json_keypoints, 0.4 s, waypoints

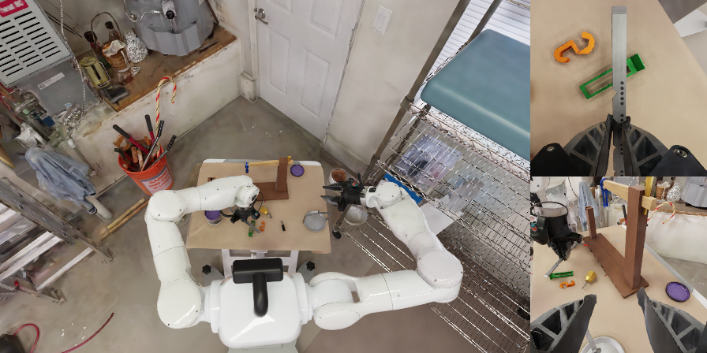R 431 -271 237, 38 76 -53, 89 -45 -1, 39. L 391 63 55, -9 4 -100, -75 66 10, 11. Camera -99 3 1283, 50 -3 -86, -3 -100 2
{"right": {"points": [385.7, -362.0, 300.9, 404.7, -257.5, 237.5, 457.7, -284.3, 237.1]}, "left": {"points": [401.8, 57.9, 174.1, 379.7, 73.4, 56.2, 402.7, 53.0, 53.2]}}

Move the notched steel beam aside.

{"right": {"points": [385.7, -362.0, 300.7, 404.6, -257.5, 237.4, 458.0, -284.5, 237.0]}, "left": {"points": [390.4, 16.3, 174.7, 381.3, 30.5, 55.4, 388.8, 12.0, 54.3]}}
